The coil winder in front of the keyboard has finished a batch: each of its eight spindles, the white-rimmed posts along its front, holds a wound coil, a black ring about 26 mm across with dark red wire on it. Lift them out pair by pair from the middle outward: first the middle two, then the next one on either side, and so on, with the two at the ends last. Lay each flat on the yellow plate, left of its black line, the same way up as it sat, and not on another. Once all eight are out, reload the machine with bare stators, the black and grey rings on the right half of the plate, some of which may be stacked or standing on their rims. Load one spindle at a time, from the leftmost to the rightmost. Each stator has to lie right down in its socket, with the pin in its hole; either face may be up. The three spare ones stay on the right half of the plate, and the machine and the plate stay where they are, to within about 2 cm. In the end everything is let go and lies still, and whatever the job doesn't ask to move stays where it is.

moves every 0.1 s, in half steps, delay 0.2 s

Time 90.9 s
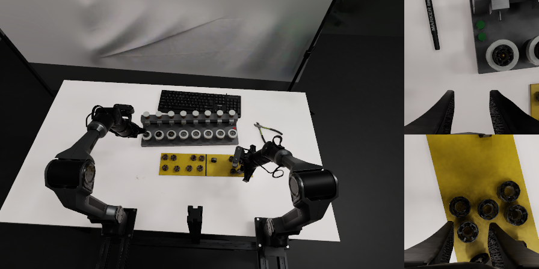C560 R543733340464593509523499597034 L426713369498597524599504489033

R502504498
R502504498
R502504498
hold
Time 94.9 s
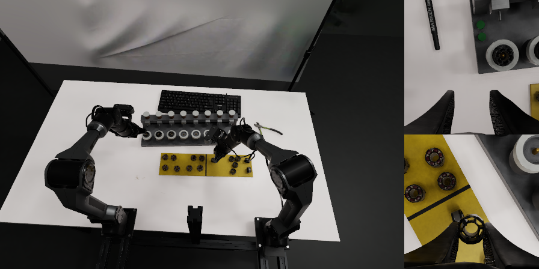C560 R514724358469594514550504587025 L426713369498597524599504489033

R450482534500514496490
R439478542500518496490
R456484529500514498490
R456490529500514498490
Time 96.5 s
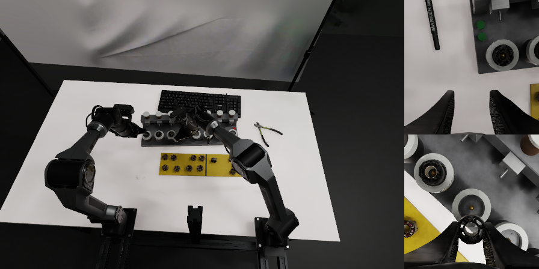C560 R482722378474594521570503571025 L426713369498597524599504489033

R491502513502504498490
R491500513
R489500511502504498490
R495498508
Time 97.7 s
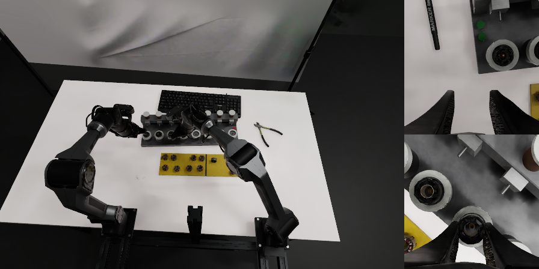C560 R479724381476595522572502569025 L426713369498597524599504489033

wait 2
R502500498500500498490
R504500494498500498490
R504502496
R502502498
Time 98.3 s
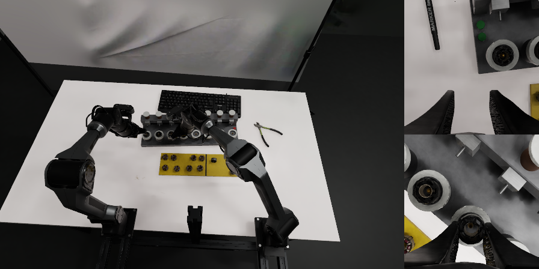C560 R480724380477595522572502569025 L426713369498597524599504489033

R500506498
R500510498498500498490
R500516498
R500522498
R500518500
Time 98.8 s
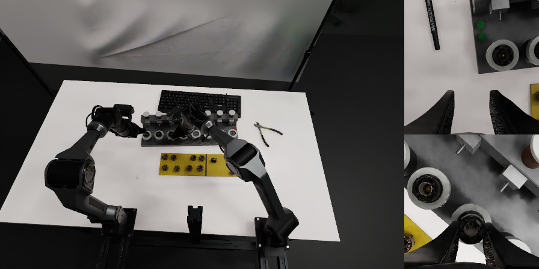C560 R480725380478595521572502569025 L426713369498597524599504489033

R500514500
R500510500498500500514
R500508502500500500509
R500502502
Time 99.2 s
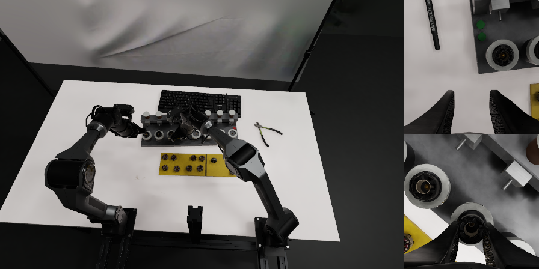C560 R480726380478595520573502569028 L426713369498597524599504489033

R498498500
R502478502
R504458502
R531458490500494500500
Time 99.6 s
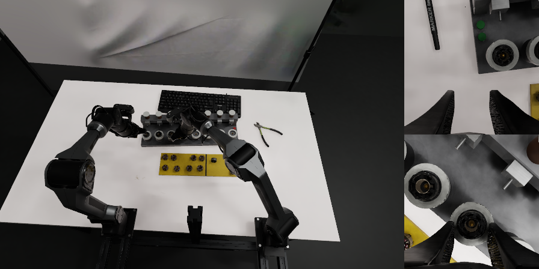C560 R480726380478595520573502569033 L426713369498597524599504489033

R558464476500488500500
R551478480500490500500
R555490484502490502500
R561498480502488504500
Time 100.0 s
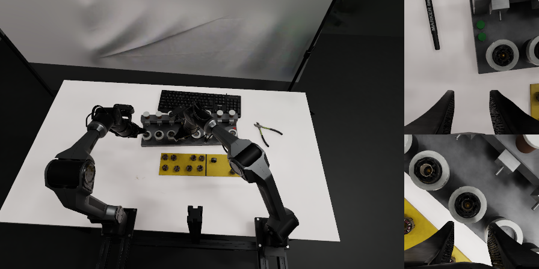C560 R487720377479596519570501572033 L426713369498597524599504489033

R572500471502484504500
R551498482502488504500
R549504485504488506500
R555514480504486506500
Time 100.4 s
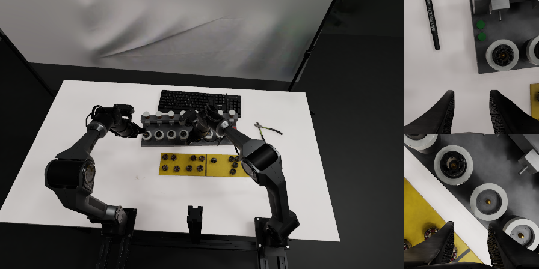C560 R498721372478596517564501576033 L426713369498597524599504489033

R566522473502484504500
R549516485502488504500
R547518485502488504500
R553524482504488504500
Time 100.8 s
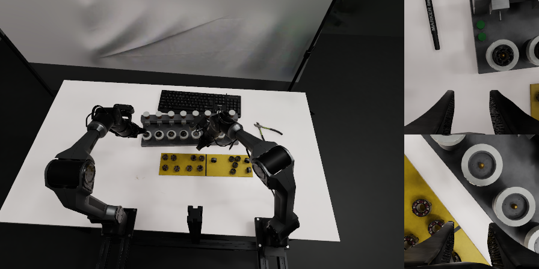C560 R508724368476596515558502581033 L426713369498597524599504489033

R564532475504486504500
R547524485504490504500
R547524485504488504500
R551524482504488504500
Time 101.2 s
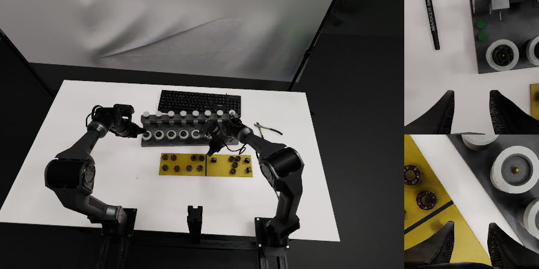C560 R517729363475596513552502586033 L426713369498597524599504489033

R557528480504488504500
R547524485502490502500
R539518487502492502500
R533512490504494504500
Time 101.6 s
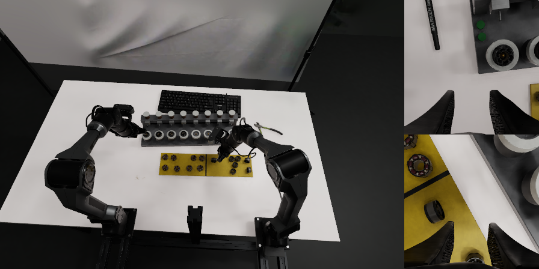C560 R525733359473596512546502589033 L426713369498597524599504489033

R530510492504496504500
R526508494
R520506495
R518504497502500502500
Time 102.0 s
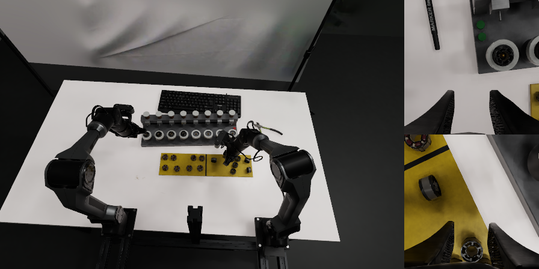C560 R530736357472595511542502591033 L426713369498597524599504489033

R518504497
R518504497502498502500
R518506495
R514504497
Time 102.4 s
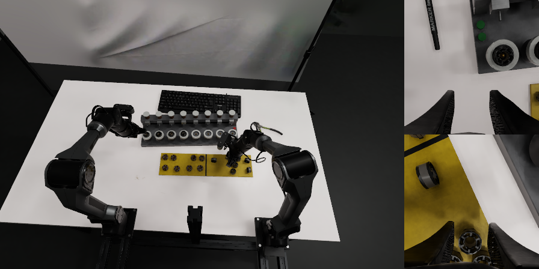C560 R533737356472595511541502591033 L426713369498597524599504489033

R508500499
R504498502
hold
hold
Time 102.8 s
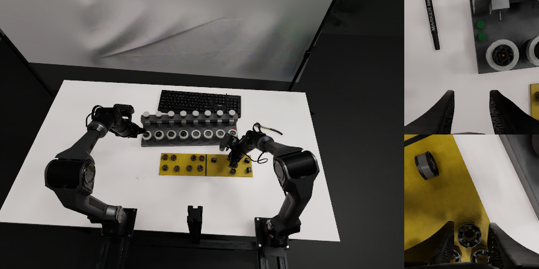C560 R534737356471595511540501592033 L426713369498597524599504489033

hold
hold
hold
hold
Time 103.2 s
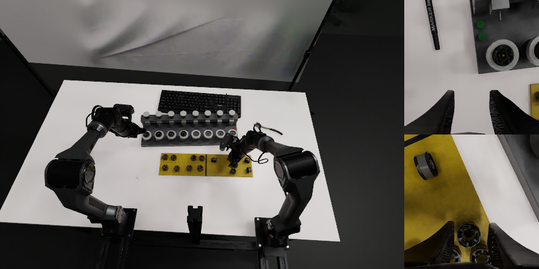C560 R535737356471595512541501591033 L426713369498597524599504489033

hold
hold
R502510498498500498506
R506520496494500496506
R507534489490500497500
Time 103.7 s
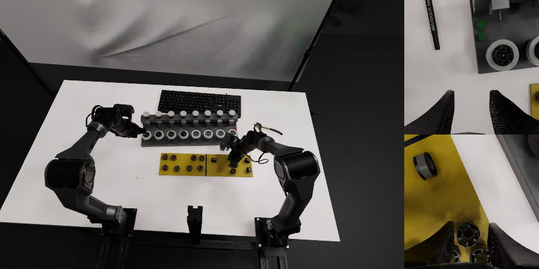C560 R535737356471595512541501591036 L426713369498597524599504489033

R509546483486500495500
R503534492492498497500
R498520500
R496510504502498500500
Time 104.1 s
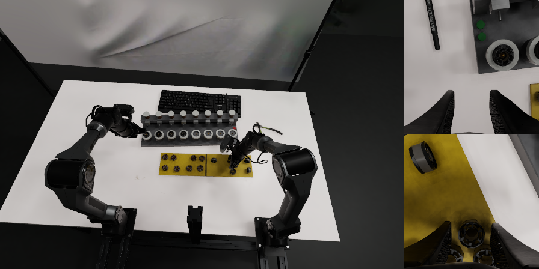C560 R535742354472596507541505591039 L426713369498597524599504489033

R496506504
R496504504
R496506498
R498504498498500500474
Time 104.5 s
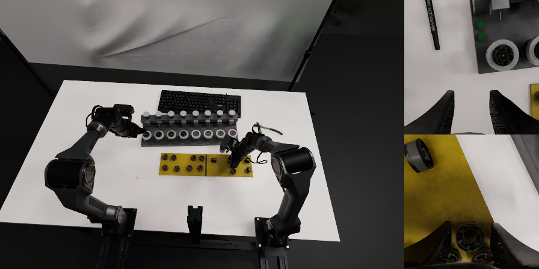C560 R535742355472596509541504591039 L426713369498597524599504489033

R498504498498500500474
R498502498500500500486
R498498498500500500488
R498478498500500500488
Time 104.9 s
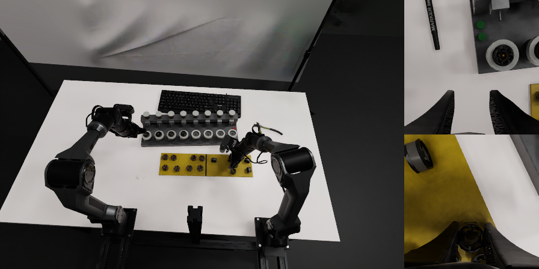C560 R535742355472596509541504591025 L426713369498597524599504489033

R496458498500500500488
R477436512498510500490
R456422527498518498490
R435418539500526498490
R427418545500530498490
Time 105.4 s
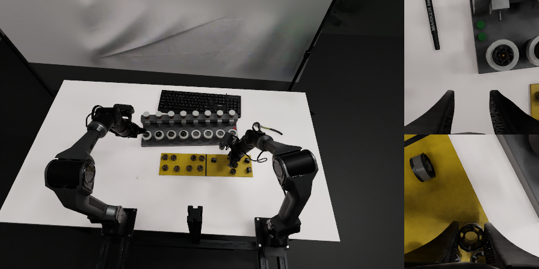C560 R532735358472595511545504589025 L426713369498597524599504489033

R429430543500530498490
R435446541498528498490
R444462534496524496490
R444478534496522496490
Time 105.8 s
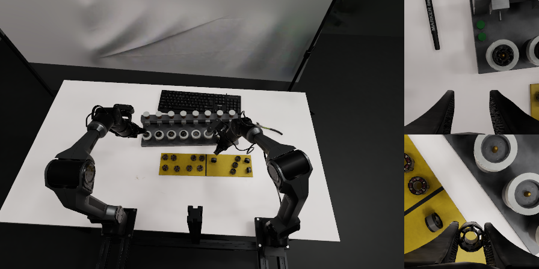C560 R518723366474595516559503581025 L426713369498597524599504489033

R440486536498522496490
R441492538498522496490
R442496536500520496490
R450498534500518496490
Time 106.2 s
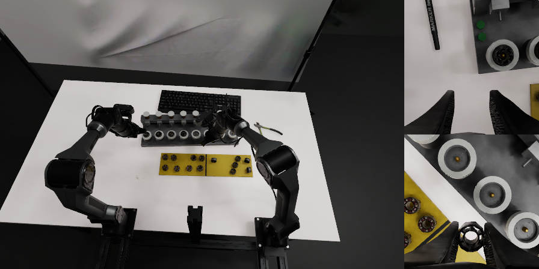C560 R507720373476596517568504573025 L426713369498597524599504489033

R458500529500516496490
R468500524500514498490
R477498518500512498490
R483500513500508496490
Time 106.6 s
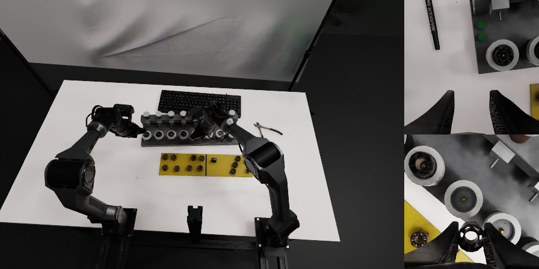C560 R498722378478596519574503567025 L426713369498597524599504489033

R487502511500506496490
R491502511502506496490
R493504511
R493502511
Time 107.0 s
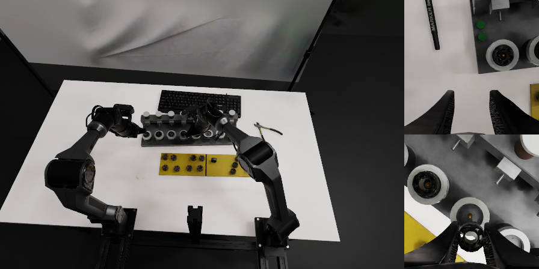C560 R495723380480596519577504564025 L426713369498597524599504489033

R491502511502504498490
R493500509
R496498506
R502494504
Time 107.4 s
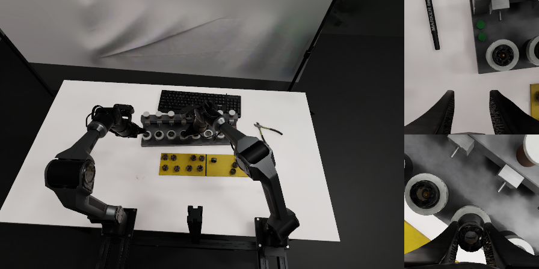C560 R493725382480596520578503563025 L426713369498597524599504489033

R504492502
R504492502
R504492502
R502494502
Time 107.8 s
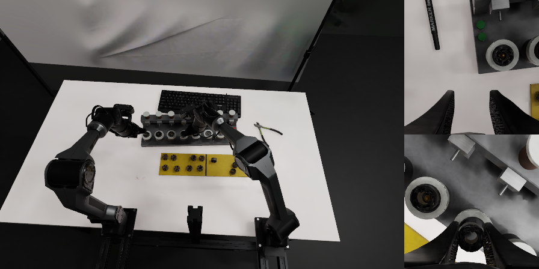C560 R493725382480596520578503562025 L426713369498597524599504489033

R502494502
R500496500
hold
hold
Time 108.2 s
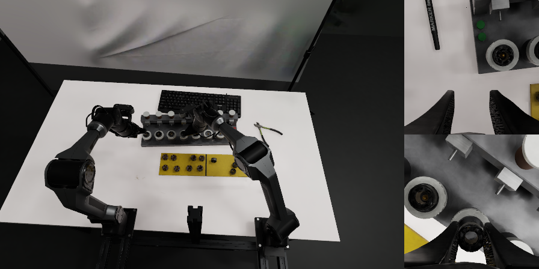C560 R494724382481596520578502562025 L426713369498597524599504489033

R500504500
R500510500498500498490
R500518500
R500524500
R500522500
R500516500
R498512500498500500514
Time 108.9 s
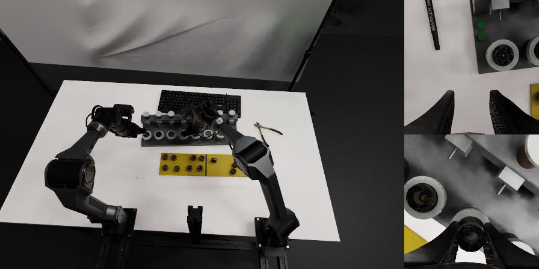C560 R494726382482596520578502562025 L426713369498597524599505489033

R498510500498500500509
R498506502
R500500500
R502478498
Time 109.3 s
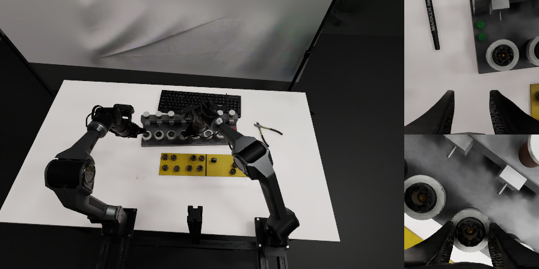C560 R493726382482596519578502562034 L426713369498597524599505489033

R502460496500502500500
R522460476500506500500
R545464457502512502500
R541480463502510502500
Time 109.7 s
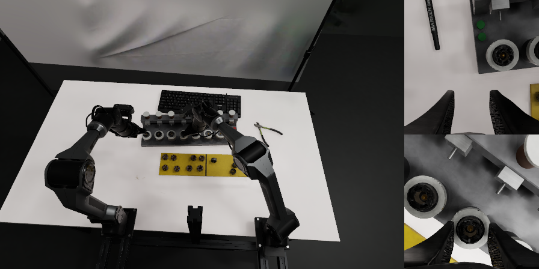C560 R494723381483597519579502561034 L426713369498597524599505489033

R541498463502512502500
R547508459502514502500
R561514450502518502500
R546510467504514502500
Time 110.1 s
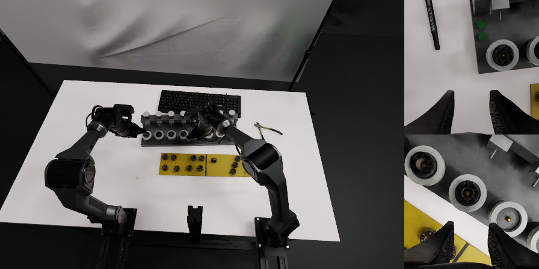C560 R501721372484597520583502556034 L426713369498597524599505489033

R544514469504514502500
R548520465504514504500
R557526454504516504500
R544520469504512502500
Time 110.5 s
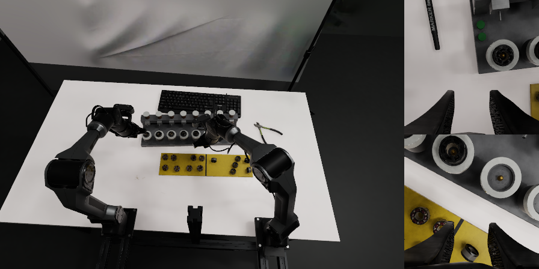C560 R509723364486597521587502550034 L426713369498597524599505489033

R542520469504514502500
R548522465504514502500
R557528454504516502500
R544522467504512502500
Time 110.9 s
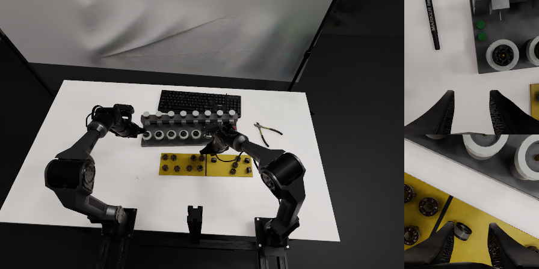C560 R517727357487596523590501543034 L426713369498597524599505489033

R542520467504514504500
R545522463504514504500
R549526458502516502500
R542522465502512502500
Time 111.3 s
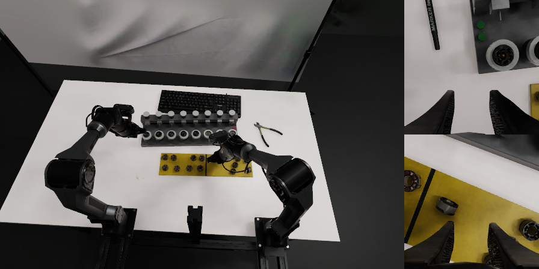C560 R525731350489596525593501537034 L426713369498597524599505489033

R534518474502510502500
R529514478504508502500
R527512480502506502500
R523512484502506502500
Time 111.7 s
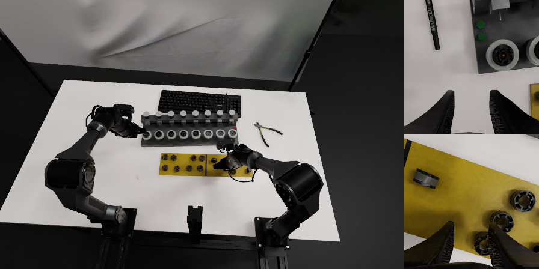C560 R531734344491596526595501531034 L426713369498597524599505489033

R519510487
R515508489
R515506489502504502500
R515506491
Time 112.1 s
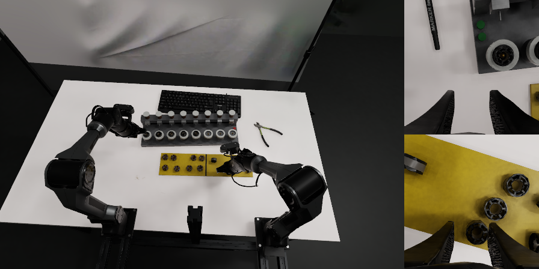C560 R534736341491596527596501529034 L426713369498597524599505489033

R515508491
R512506493
R508504495
R504502500
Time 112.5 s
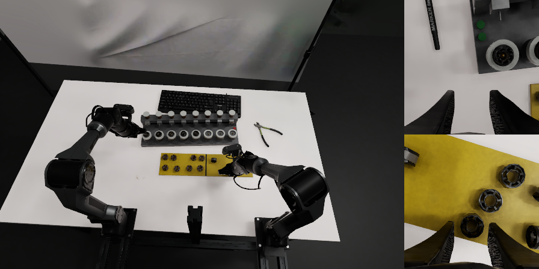C560 R536737339491596527596501528034 L426713369498597524599505489033

hold
hold
hold
hold
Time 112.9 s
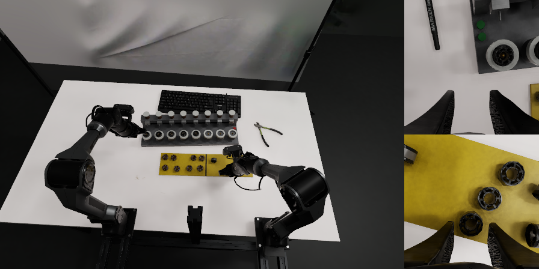C560 R536737339491596527596501528034 L426713369498597524599505489033

hold
hold
hold
hold
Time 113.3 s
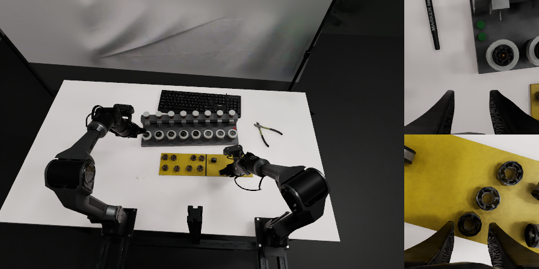C560 R536737339491596528596502528034 L426713369498597524599505489033

R500510500500502500506
R498520502498502498506
R498536502496502498500
R500548498492500497500
R498534498494498496500
R498520500
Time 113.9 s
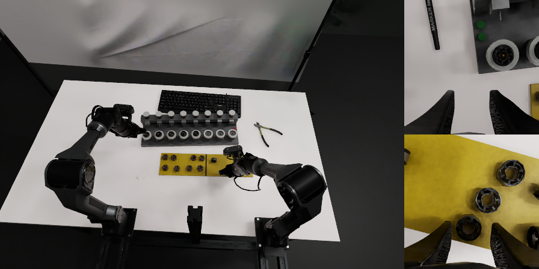C560 R536741340491596527596501527039 L426713369498597524599505489033

R498508500
R498504502
R496502502
R496502502
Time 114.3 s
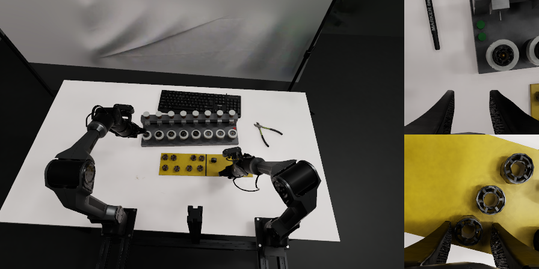C560 R537743339492596525596501527039 L426713369498597524599505489033

R496500502500500500473
R498500500500500500473
R500498500500500500486
R500494500502500500489
R500474500502500500489
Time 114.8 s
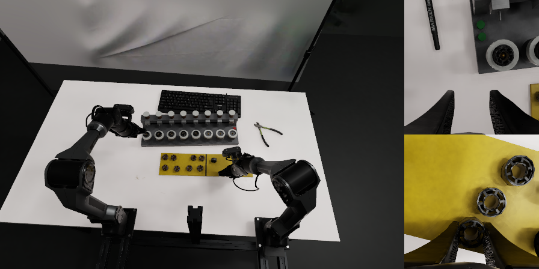C560 R537743340492596525596501527024 L426713369498597524599505489033

R498456502500500500489
R486442523500496500490
R471436540500492502490
R462442553500490502490
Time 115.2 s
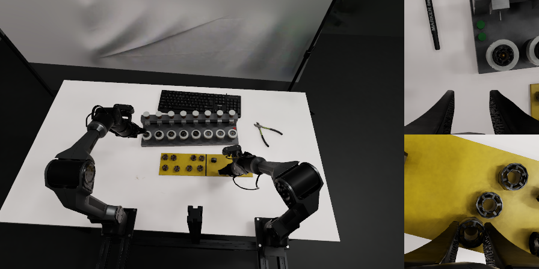C560 R536738342492596526596500528024 L426713369498597524599505489033

R458448557500490502490
R464460553498492500490
R465464551496492498490
R463464551496492498490
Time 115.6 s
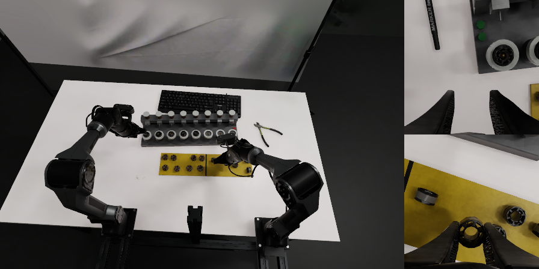C560 R528729352489595528594501533024 L426713369498597524599505489033

R465466549496492500490
R463468551496492500490
R462470555496490500490
R464472553496492500490
